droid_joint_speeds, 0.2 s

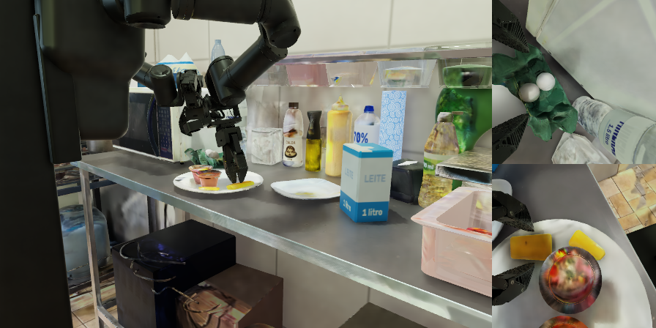R joints -92 -23 124 -111 10 22 76, 341 -115 32, -1 -33 -95, 34 89 -31, 55. L joints -82 47 -111 -124 128 -42 86, 466 197 115, 46 29 -84, 65 -75 10, 95. Camera -396 -883 327, 69 69 -22, 71 -71 0

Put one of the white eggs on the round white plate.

[-0.01, 0.01, 0.01, 0.00, 0.01, -0.02, -0.01, 0.41, 0.00, 0.00, 0.00, 0.00, 0.00, 0.00, 0.00, 0.00]
